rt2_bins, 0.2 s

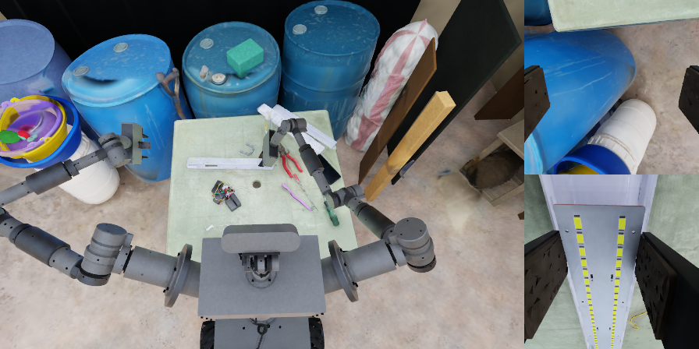R 573 -19 45, 0 33 -94, -100 5 1, 38. L 508 461 290, 47 0 -88, -88 5 -47, 75. Camera -173 1 1326, 46 -1 -89, -3 -100 0

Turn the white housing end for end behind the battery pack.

0 129 127 126 124 128 128 166 128 128 128 128 128 128 10
